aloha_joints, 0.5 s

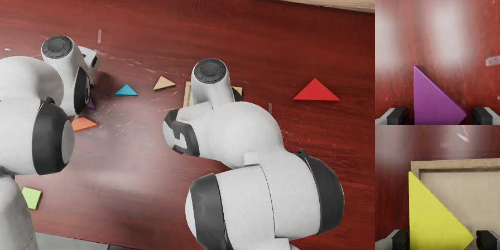R joints 19 32 0 -123 -7 152 -23, 527 -45 49, -1 -6 -100, 100 6 -2, 67. L joints 6 35 3 -124 -6 159 -21, 539 321 14, -1 0 -100, 99 -16 -1, 64. Camera 91 -64 1226, 33 6 -94, 19 -98 0
[0.109, 0.616, 0.060, -2.167, -0.103, 2.778, -0.372, 0.82, 0.326, 0.553, 0.002, -2.144, -0.128, 2.657, -0.407, 0.86]

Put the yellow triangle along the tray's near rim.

[0.109, 0.616, 0.060, -2.167, -0.103, 2.778, -0.372, 0.83, 0.329, 0.612, -0.002, -2.109, -0.133, 2.696, -0.405, 0.78]
